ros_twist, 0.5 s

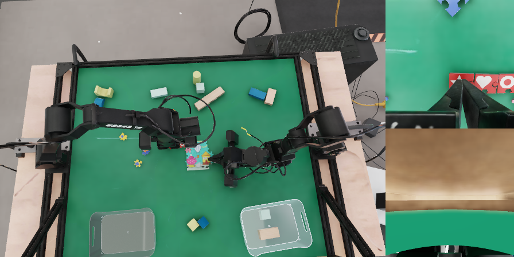R -25 -73 10, 10 90 -43, -99 12 0, 0. L 33 69 15, 0 0 -100, 0 -100 0, 0. Camera -204 -12 971, 29 0 -96, -5 -100 -1

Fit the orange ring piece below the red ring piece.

right_twist: {linear: {x: 0.000, y: -0.001, z: 0.000}, angular: {x: 0.00, y: 0.00, z: 0.00}}
right_gripper: {position: 0.000}
left_twist: {linear: {x: 0.001, y: 0.003, z: 0.021}, angular: {x: 0.00, y: -0.02, z: -1.44}}
left_gripper: {position: 0.037}
